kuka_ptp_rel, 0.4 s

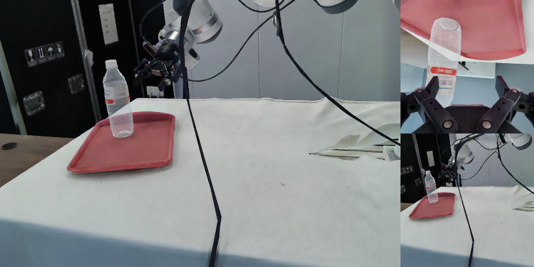R joints -59 74 55 -66 6 109 67, 718 -149 135, 22 84 -50, -98 20 -9, 89. Camera 244 767 391, 30 -87 -38, -95 -30 -8

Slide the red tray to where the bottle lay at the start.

PTP_REL {A1 2.83, A2 -5.29, A3 -3.66, A4 -2.88, A5 -8.49, A6 -1.93, A7 -3.66}
GRIP(88.2)
